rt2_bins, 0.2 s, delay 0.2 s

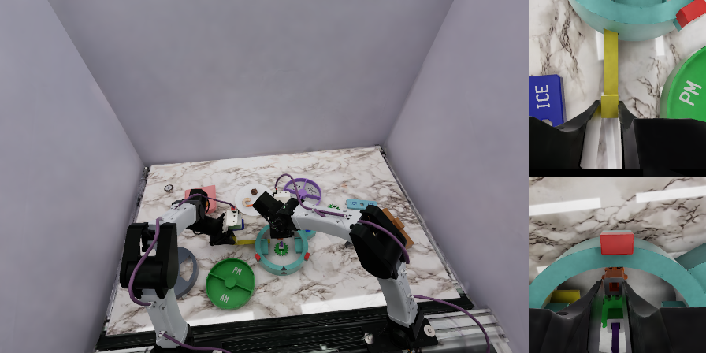R 346 -7 39, 48 -4 -88, -6 -100 2, 19. L 333 162 48, -4 -77 -64, -100 5 0, 15. Camera -100 73 882, 65 -4 -76, -9 -100 -2

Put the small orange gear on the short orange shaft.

0 128 128 130 128 128 128 175 128 128 128 128 128 128 251
